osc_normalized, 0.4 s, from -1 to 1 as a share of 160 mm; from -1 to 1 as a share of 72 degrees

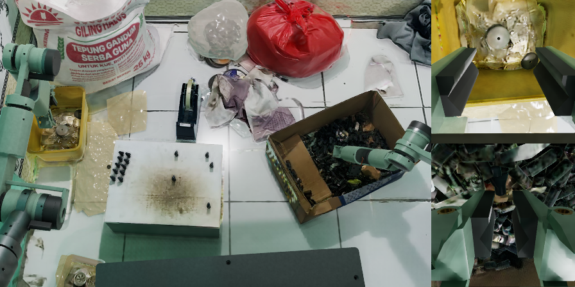R 526 -363 43, 44 11 -89, 15 97 19, 13. L 647 444 162, 12 6 -99, 99 -3 11, 45. Camera 13 37 1355, 40 -2 -92, -6 -100 0

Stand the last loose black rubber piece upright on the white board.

[0.006, 0.001, 0.002, -0.002, 0.001, 0.024, 0.64, 0.000, 0.000, 0.000, 0.000, 0.000, 0.000, -0.23]
